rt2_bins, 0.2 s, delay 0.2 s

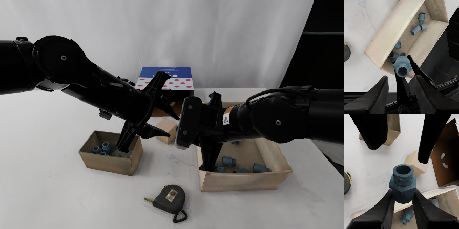R 264 -71 179, 53 44 -72, 84 -19 50, 23. L 245 -14 229, 27 -64 -72, 57 -50 66, 34. Camera -33 -29 482, 77 1 -63, 1 -100 -1

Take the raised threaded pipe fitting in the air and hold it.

0 128 128 128 128 128 128 255 128 128 128 128 128 128 168
